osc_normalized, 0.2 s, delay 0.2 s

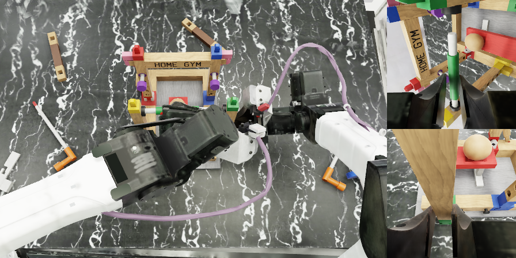R 317 -101 96, -3 96 -27, 100 3 -1, 20. L 301 -3 226, 70 -20 -68, -70 -4 -71, 14. Camera 61 -27 803, 34 0 -94, 4 -100 2

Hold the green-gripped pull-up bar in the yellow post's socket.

[-0.010, 0.015, -0.001, -0.001, -0.002, 0.016, 0.83, 0.000, 0.000, 0.000, 0.000, 0.000, 0.000, 1.00]
